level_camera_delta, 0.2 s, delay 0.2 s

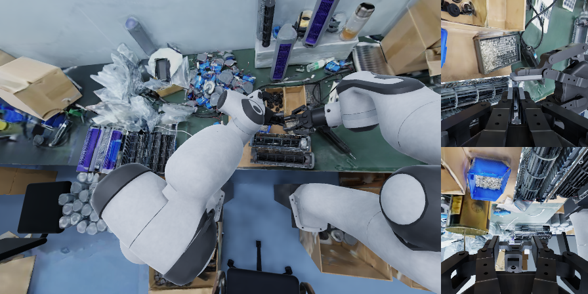R 176 750 276, -86 51 3, -3 0 -100, 38. L 147 736 280, 71 71 -3, 71 -71 -2, 5. Camera 939, -17 96 23, 98 17 0

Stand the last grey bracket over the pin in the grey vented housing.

R499499499499500500516 L499501500500501500496
